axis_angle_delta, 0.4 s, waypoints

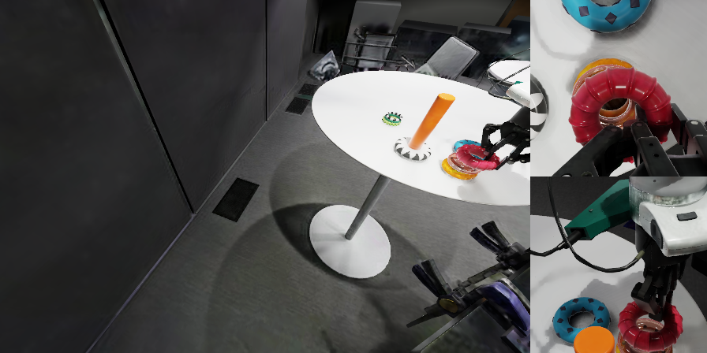R 400 -205 69, -1 -1 -100, -95 -30 1, 27. Camera 282 521 452, 62 -29 -73, -42 -91 0

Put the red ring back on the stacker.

position: 0.8 0.1 -0.6; rotation: 0.65 -0.75 0.13 0.9; gripper: 0.0
